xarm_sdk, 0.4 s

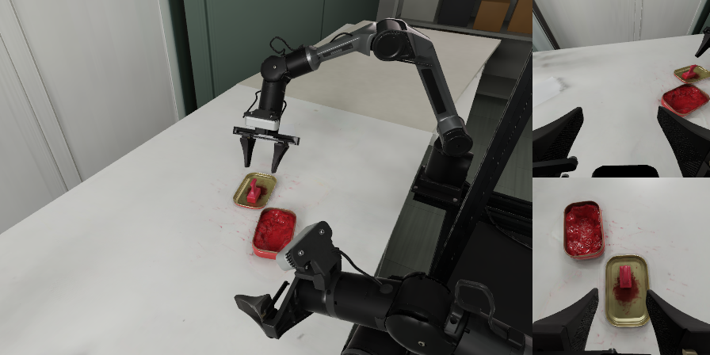R 379 -42 80, -11 51 -85, 98 17 -3, 62. L 170 280 149, 90 -7 -44, -11 -99 -7, 100. Camera 2 567 593, 40 -68 -61, -86 -51 0
right.set_servo_cartesian([379.4, -42.1, 80.1, -178.1, -31.5, 98.9])
right.set_gripper_position(531)
left.set_servo_cartesian([169.9, 280.3, 149.0, -171.4, -63.6, -14.0])
left.set_gripper_position(850)

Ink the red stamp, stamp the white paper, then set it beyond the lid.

right.set_servo_cartesian([379.1, -38.4, 81.7, -177.7, -32.5, 100.6])
right.set_gripper_position(525)
